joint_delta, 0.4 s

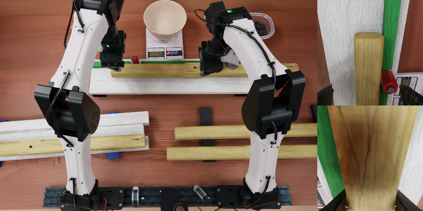R joints 13 132 118 -76 -10 103, 433 -131 91, -4 16 -99, -100 2 4, 43. L joints -12 132 134 -91 0 -100, 435 163 159, 2 0 -100, 100 -3 2, 68. Camera 62 22 783, 32 1 -95, -1 -100 -2

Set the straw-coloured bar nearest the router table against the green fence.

R556520560501478573482 L500500500500500500501
